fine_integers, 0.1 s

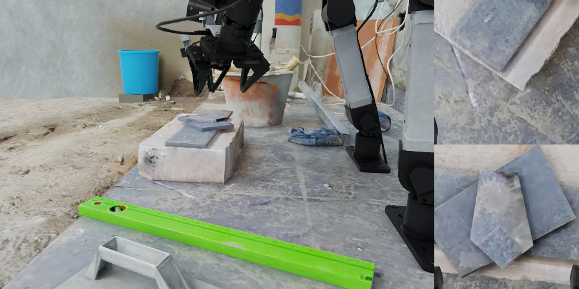R 399 -189 190, 21 3 -98, 10 -99 -1, 85. L 346 54 214, 28 -39 -87, -82 -57 -1, 97. Camera 247 797 305, 14 -95 -27, -99 -14 0
39921,-18897,18983,-30978,-1591,-3389,8461,34643,5385,21447,25137,-13255,6574,9749

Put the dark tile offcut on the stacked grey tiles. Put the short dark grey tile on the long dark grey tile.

39813,-18909,19975,-30888,-1716,-3769,8552,34663,5351,21380,25170,-13192,6548,9816
